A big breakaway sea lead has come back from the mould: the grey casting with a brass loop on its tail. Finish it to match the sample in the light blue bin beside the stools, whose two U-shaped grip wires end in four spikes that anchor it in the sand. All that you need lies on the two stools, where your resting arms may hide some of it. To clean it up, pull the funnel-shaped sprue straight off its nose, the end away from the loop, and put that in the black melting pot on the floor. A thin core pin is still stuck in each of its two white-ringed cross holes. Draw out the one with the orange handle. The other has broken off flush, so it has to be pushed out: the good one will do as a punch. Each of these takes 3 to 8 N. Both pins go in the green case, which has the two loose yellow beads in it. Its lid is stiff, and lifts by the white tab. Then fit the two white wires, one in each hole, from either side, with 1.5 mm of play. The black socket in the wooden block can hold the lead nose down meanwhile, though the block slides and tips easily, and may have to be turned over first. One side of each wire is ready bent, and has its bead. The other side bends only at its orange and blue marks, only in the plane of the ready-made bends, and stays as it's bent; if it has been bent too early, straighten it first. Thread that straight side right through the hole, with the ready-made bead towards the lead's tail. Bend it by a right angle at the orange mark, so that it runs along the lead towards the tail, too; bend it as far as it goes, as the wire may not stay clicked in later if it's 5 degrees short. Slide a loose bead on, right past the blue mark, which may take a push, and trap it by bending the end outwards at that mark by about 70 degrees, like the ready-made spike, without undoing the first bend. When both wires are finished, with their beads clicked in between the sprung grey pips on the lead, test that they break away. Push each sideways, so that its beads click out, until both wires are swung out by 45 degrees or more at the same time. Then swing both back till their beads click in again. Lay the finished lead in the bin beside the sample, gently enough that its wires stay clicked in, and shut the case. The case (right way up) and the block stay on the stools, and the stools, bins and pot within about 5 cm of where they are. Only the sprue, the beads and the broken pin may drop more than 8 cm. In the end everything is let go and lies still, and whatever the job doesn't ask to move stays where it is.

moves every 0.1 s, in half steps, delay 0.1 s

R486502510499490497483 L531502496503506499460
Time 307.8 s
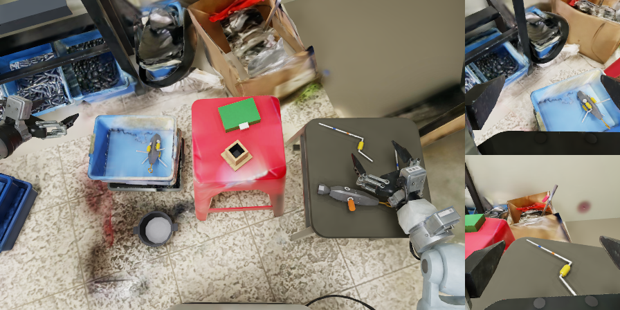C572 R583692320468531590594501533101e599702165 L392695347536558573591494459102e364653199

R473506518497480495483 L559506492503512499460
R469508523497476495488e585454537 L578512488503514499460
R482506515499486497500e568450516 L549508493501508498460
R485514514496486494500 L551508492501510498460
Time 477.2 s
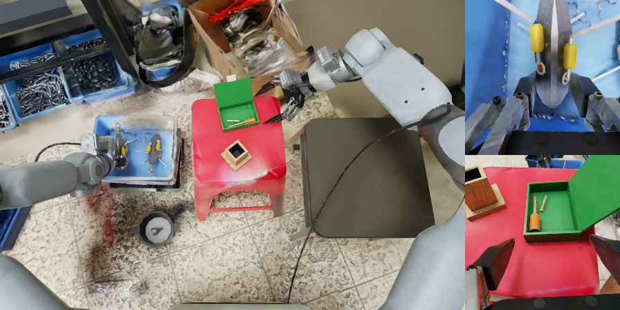C572 R513714354425562478473501596084e597631287 L406769335502591541600494507035e388619267

hold
hold
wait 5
L501508498
L501516498501500503490
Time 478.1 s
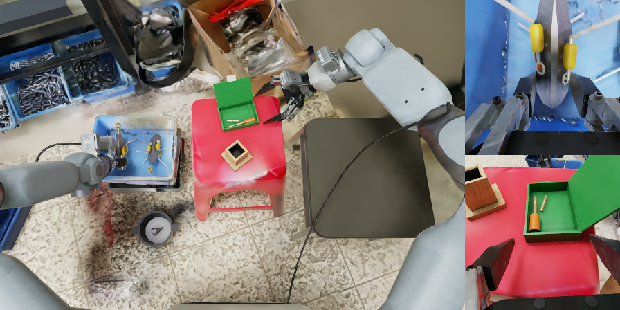C572 R513714354425562478473501596084e597631287 L405769335502591541600494506035e388620268

L501520498503498505490
L501520498
L503512499499498502515
L498504499499498502515
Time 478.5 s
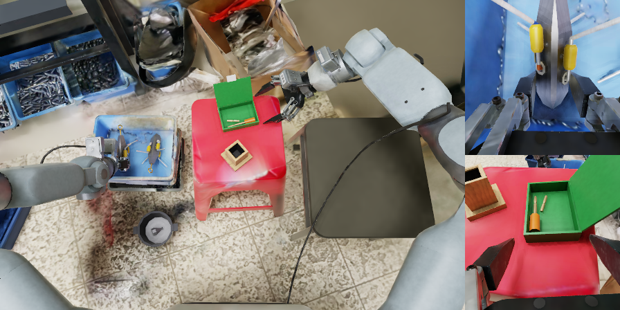C572 R513714354425562478473501596084e597631287 L406772335500591542600497507036e389622270

L499504496500500500513
L499502496500500500505
L497504495
L496504492
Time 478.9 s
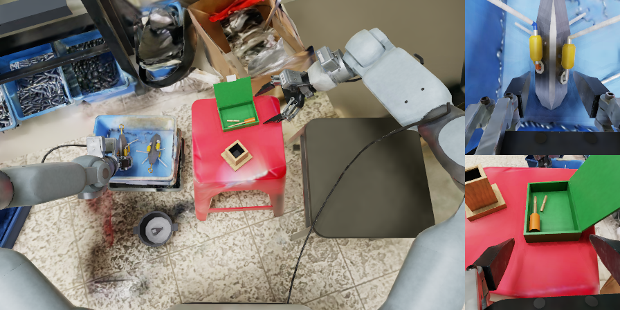C572 R513714354425562478473501596084e597631287 L406772336500590543600497507049e390622270

L498504493
L498482487
L499462477
L501440473
L503430472
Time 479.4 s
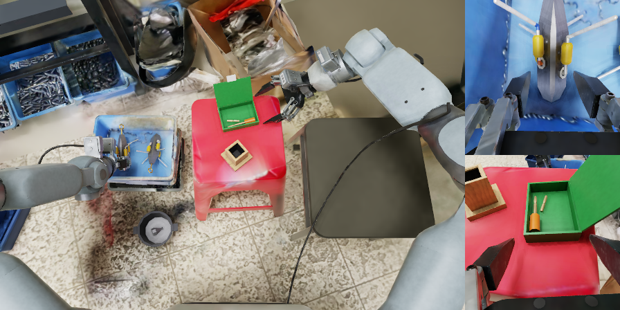C572 R513714354425562478473501596084e597631287 L406767334499590543600497507049e388618267

L503420473
L503418473e474446432
L502452482e481472456
L503486491
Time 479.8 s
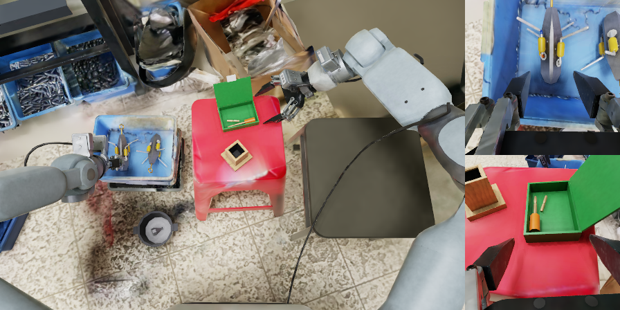C572 R513714354425562478473501596084e597631287 L406752330499590543600497507049e385608257

L501504492
L498504493
L498502493
L498502493
L498504493
L498504493
L498504493
L498504493
L498504493
L498504493
L498504493
L499502496
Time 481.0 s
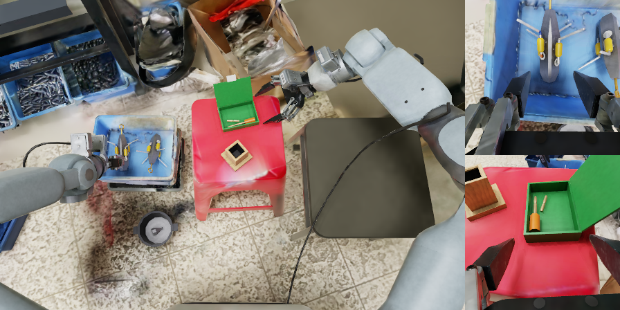C572 R513714354425562478473501596084e597631287 L406751330499590543600497507049e384607256

hold
hold
hold
R494504498 L500470500
R490510499 L500440500
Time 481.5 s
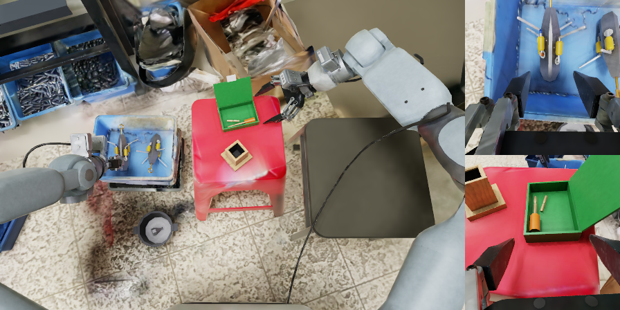C572 R513714354425562478473501596084e597631288 L406750329499591542600497507049e384606255

R484514497 L502422507
R489510496500502500500 L501448503
R491508497 L503450503
R489510494 L506438502501504498500
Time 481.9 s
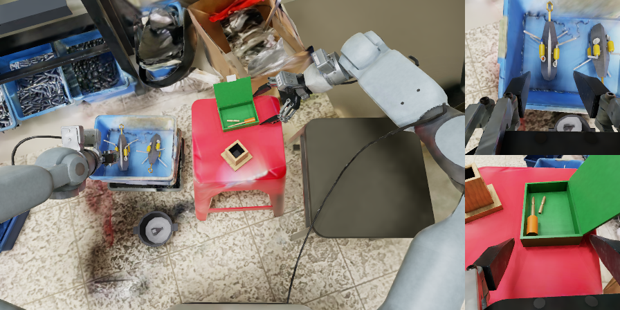C572 R511716354424562479474501597084e596632288 L406739329499591542600497507049e384599248

R487512496 L507422511503506499500e496468448
R491512495 L503448509e495482465
R497508495500500500466 L516454516507510498460
R501504498500500500466 L529446520508520494460
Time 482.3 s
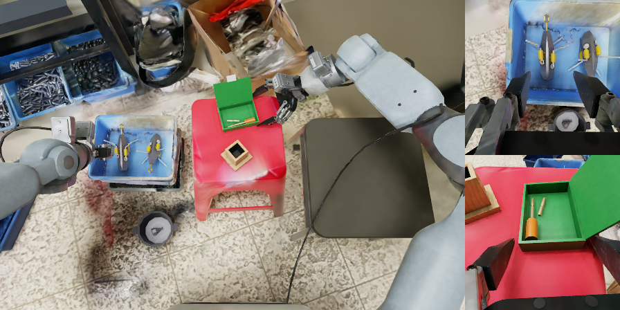C572 R509717353424562479474501597080e596632288 L408727330502590543600497504044e383594240

R501502498500500500475 L530444523508520494461
R501502498500500500482 L533454528510524495480
R501502498500500500482 L541460535513532494494
R501502498498500499482 L544468538513534492500
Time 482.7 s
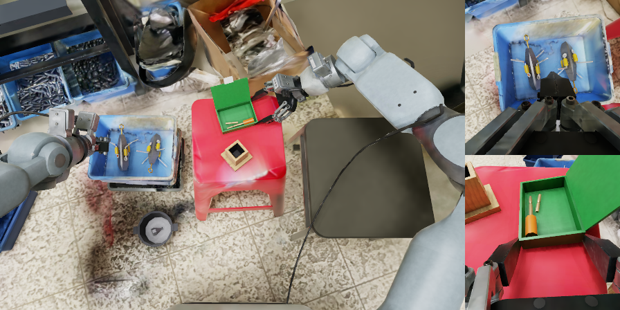C572 R509717353424561479474501597068e596632288 L417717335516587547598492482000e382593235

L546474539513534492500
L546480539513534492500
L546482540513534492500
L546482540513534494500
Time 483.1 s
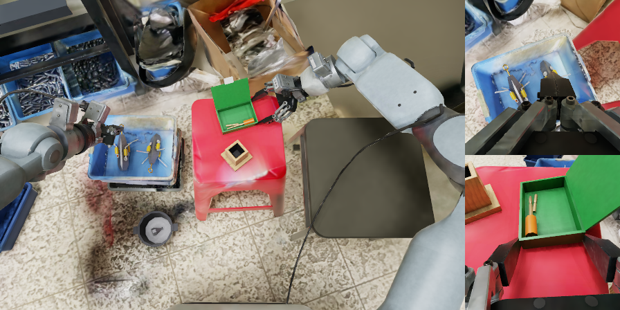C572 R509717353424561479474501597068e596632288 L426713341531582548591490459000e381595236

L546482540513534494500
L546482540513536492500e498522531
L544482540513534492500e501524536
L543482542513532492500
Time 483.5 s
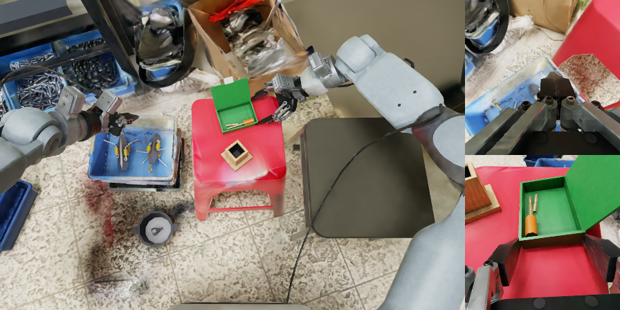C572 R509717353424561479474501597068e596632288 L438709348550575544574489434000e382599243

L546484540513536494500
L547484543513536494500
L549484544513534494500
L555488544511530493500
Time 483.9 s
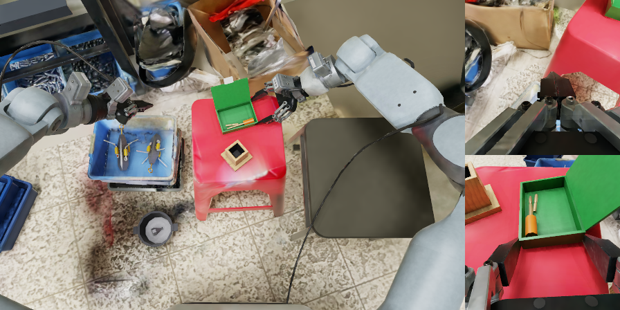C572 R509717353424561479474501597068e596632288 L447706354563569536557492418000e385602252

L559492543510526495500
L553494537509522497500
L557498532507514498500e522520541
L561504531503508497500e525520540
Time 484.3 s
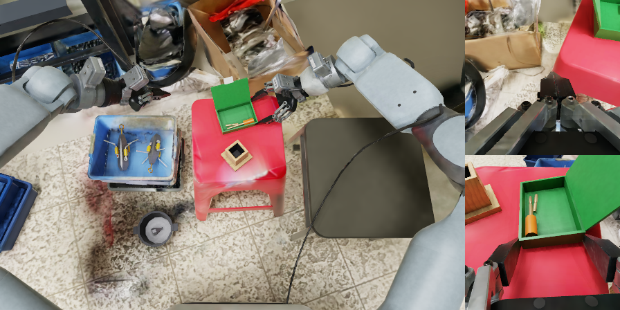C572 R509717353424561479474501597068e596632288 L459705361571564529541495409000e391606263

L571506528503508497500
L546504520
L547502516
L558504521
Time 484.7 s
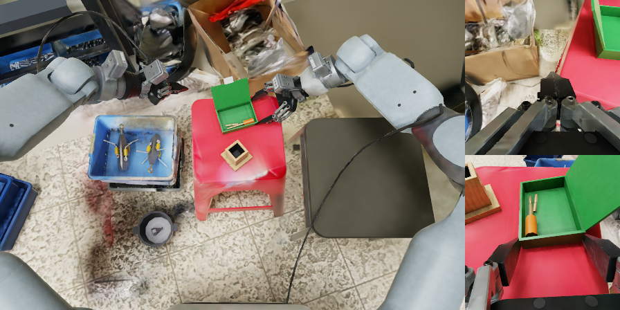C572 R509717353424561479474501597068e596632288 L470706365573563527538496408000e396608270

L571504520
L568502516
Re493492502 L571498515
Re493492502 L561494508
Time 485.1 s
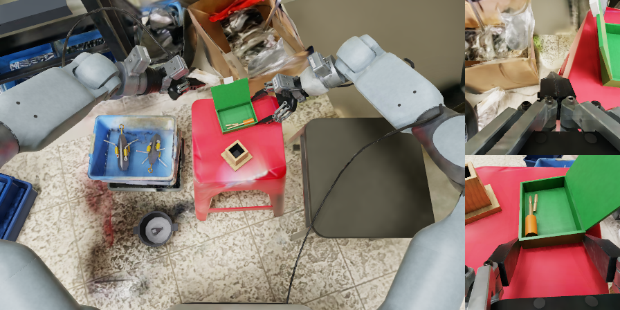C572 R509717353424561479474502597068e596632288 L483707369573563527538496408000e402609275

L541492503
L522488491
L517482480
L517466461e478480472
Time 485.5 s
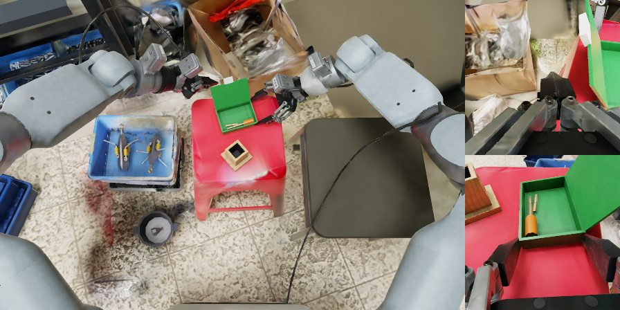C572 R509717353424561479474502597068e595631288 L490706368573563527538497407000e404608276

L515456450e469472460
L521458437
L524466434
L522492427
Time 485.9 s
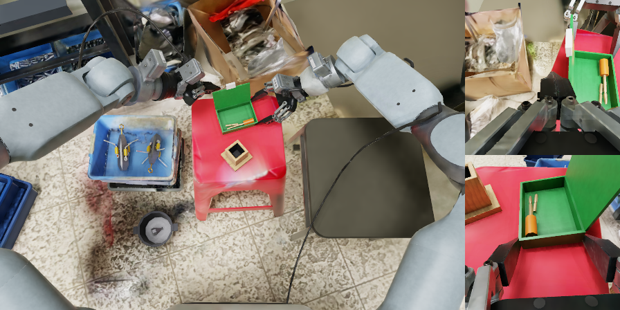C572 R509717353424561479474501597068e595631288 L492698359572563528539497408000e400603270

L523508425
L521528429
L517534442
L512532458
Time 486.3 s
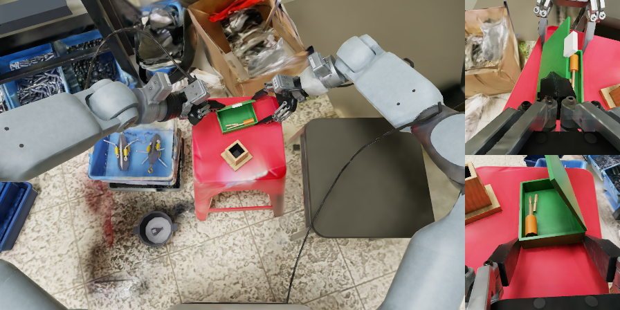C572 R509717353424561479474501597068e595631288 L495700347572563528538497408000e396601265

L508532471
L506532481
L505530485
L502526488e494518506
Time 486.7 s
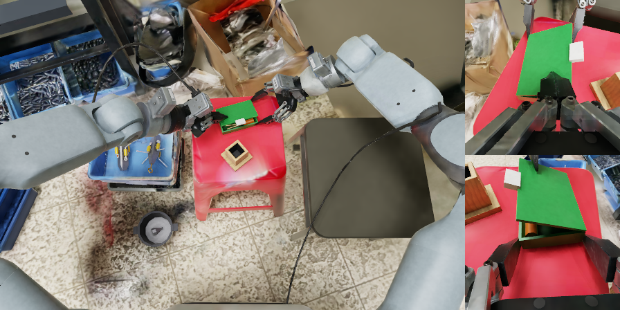C572 R509717353424561479474501597068e595631288 L496706343573562528538497408000e395603266

L501516490e495514503
L502512494
L503514497
L503518497
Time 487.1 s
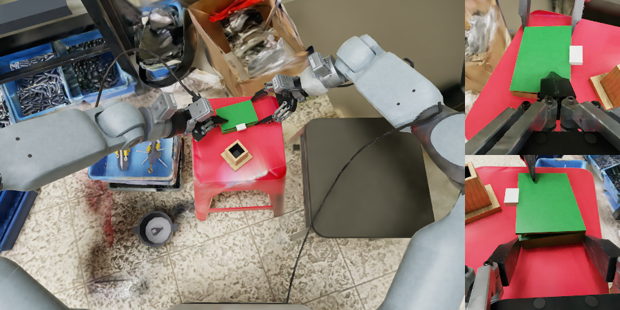C572 R509717353424561479474501597068e595631288 L496709342573563528538497408000e395605267

L501518496
L501514496
L499514496
L499512496
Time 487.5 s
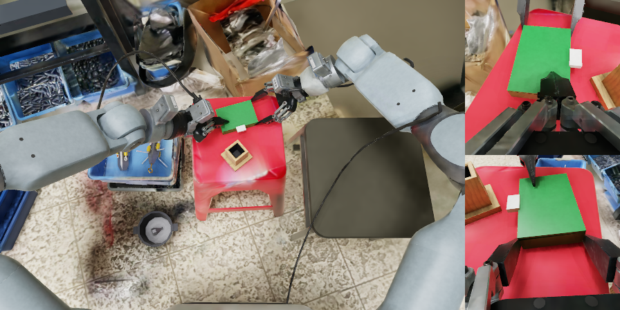C572 R509717353424561479474502597068e595631288 L497710342573562528538497407000e395606268

L500512494
L498510493
L497510495
L497510495
L498510493
L498510493
L497510495
L497510495
L498510493
L498510493
L497510495
R500500500500500500517 L497510495
R500500500500500500517 L498510493
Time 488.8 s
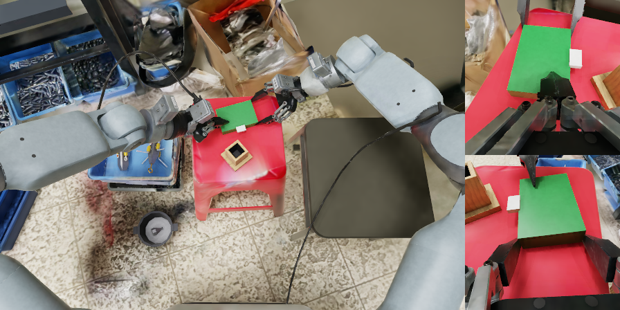C572 R509717353424562479474501597069e595631288 L497711342573562528538497407000e395606268

R500500500502500501515 L499508496
R500500500502500501505 L499508496
L499508496
L499508496
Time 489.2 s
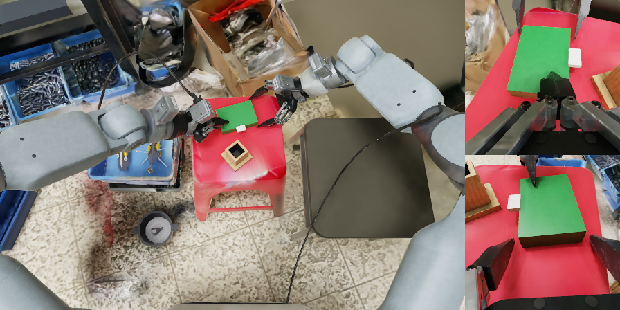C572 R509718353424561479474501597084e596631288 L497711342573562528538497407000e395606267

L499508496
L499508496
R528468509 L494476494497500501540
R556438515 L488446492497500501540
R561412525500506500500 L461426489502500501540
R548404520500510500500 L437428485503500499540
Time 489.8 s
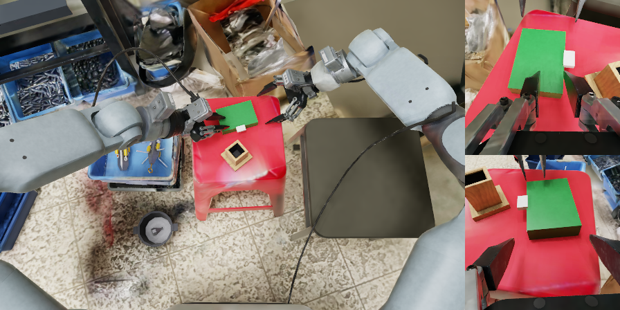C572 R516710354424562479474502597084e598628286 L495705340572564526538496407033e393603263

R539398515502510501500 L422434480501500498540
R537398510502508501500e542468463 L420434480503500499533
R520440504e527488477 L453458491503498499518
R501474503 L485482499502498501507
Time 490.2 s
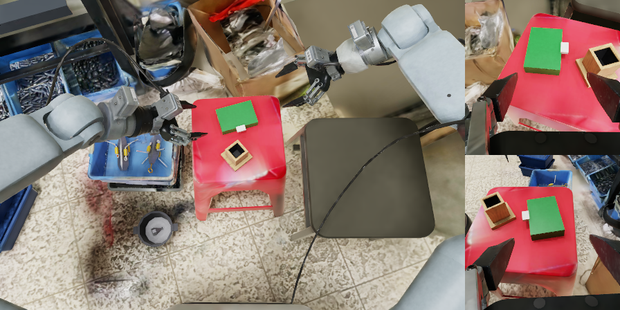C572 R525691358423562485481501598084e605621280 L479692336573563527538496408082e384600248

R497498497 L503496499
L501496503e494508498
L502496501e494510498
L504494501
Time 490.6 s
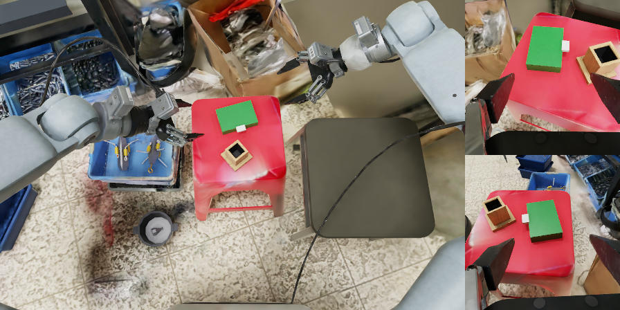C572 R525691357423562485481501598084e606621279 L479693336572564527538496408084e383600246

L504494501
L501496503
L501496503
L501496503
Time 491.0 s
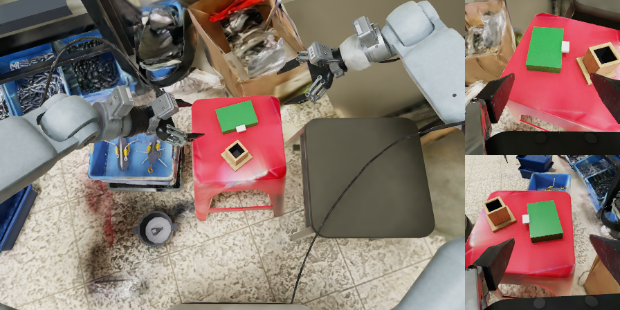C572 R525690357423562484481501598084e606621280 L479692336572564527538496408084e382601246

L502496501
hold
hold
hold
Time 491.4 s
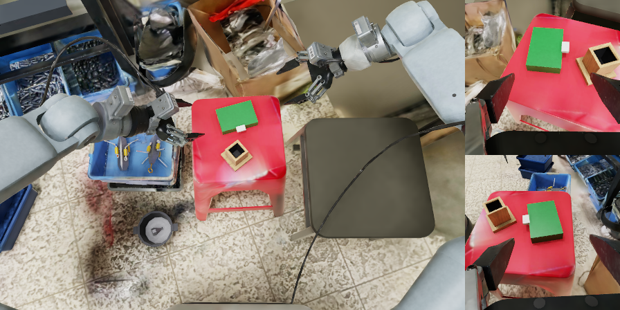C572 R525690357423562484481501598084e606621280 L479692336572564527538496408084e382601246

hold
hold
hold
hold
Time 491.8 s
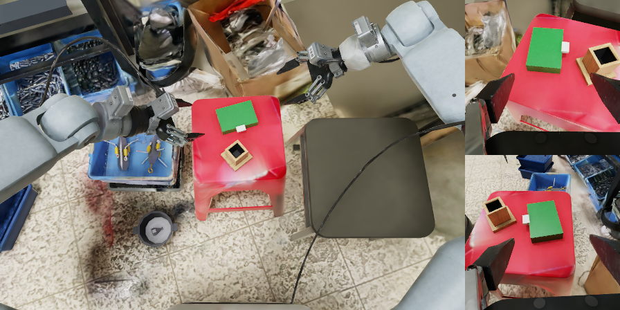C572 R525690357423562484481501598084e606621280 L479692336572564527538496408084e382601246

done
